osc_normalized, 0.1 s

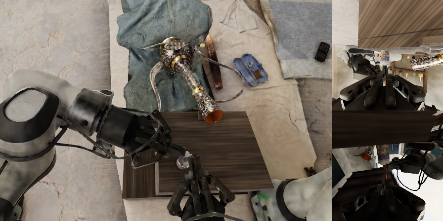R 71 -100 435, 94 16 31, -18 98 3, 7. L 102 -78 393, -36 -92 -14, 93 -36 -4, 6. Camera -1 -2 885, 37 -10 -92, -4 -100 9

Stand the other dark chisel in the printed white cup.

[-0.001, 0.000, -0.013, 0.000, 0.000, 0.000, 1.00, 0.000, 0.000, 0.000, 0.000, 0.000, 0.000, 0.99]
